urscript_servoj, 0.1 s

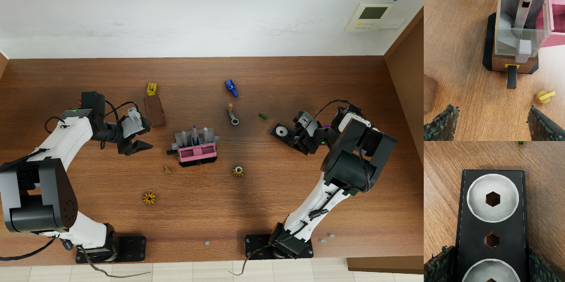R joints -34 119 74 -45 -40 -84, 359 -353 32, 33 54 -77, 79 -60 -9, 57. L joints 3 95 61 -45 46 76, 322 152 122, 18 -71 -69, -97 -24 0, 58. Camera -46 -36 878, 43 -2 -90, -2 -100 2
servoj([-0.5848, 2.0851, 1.2846, -0.7933, -0.6955, -1.4739]) # right
rq_move(102) # right
servoj([0.0602, 1.6601, 1.0587, -0.7894, 0.7951, 1.3282]) # left
rq_move(99) # left

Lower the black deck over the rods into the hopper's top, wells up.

servoj([-0.5506, 1.9506, 1.3542, -0.9104, -0.7060, -1.4830]) # right
rq_move(212) # right
servoj([0.1583, 1.7802, 1.1050, -0.7604, 0.8704, 1.4216]) # left
rq_move(97) # left
